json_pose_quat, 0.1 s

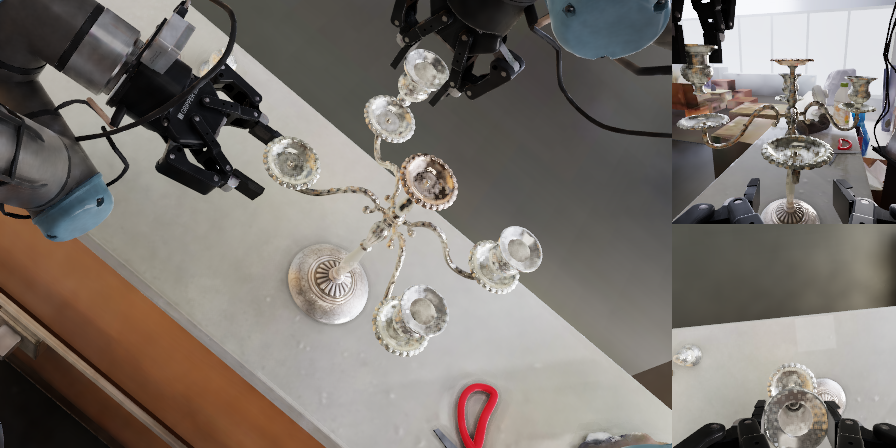R 536 -231 278, 0 0 -100, -53 -85 0, 50. L 443 -114 168, -17 -95 -24, -98 18 1, 63. Camera 0 -1 847, 50 -25 -83, 15 -92 36
{"right": {"position": [0.536, -0.231, 0.278], "rotation": [0.001, 0.961, -0.276, -0.002], "gripper": 0.050}, "left": {"position": [0.443, -0.114, 0.168], "rotation": [0.473, 0.507, -0.604, 0.393], "gripper": 0.063}}

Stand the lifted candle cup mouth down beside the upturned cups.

{"right": {"position": [0.536, -0.231, 0.291], "rotation": [0.001, 0.962, -0.275, 0.000], "gripper": 0.010}, "left": {"position": [0.445, -0.103, 0.174], "rotation": [0.473, 0.505, -0.604, 0.395], "gripper": 0.062}}
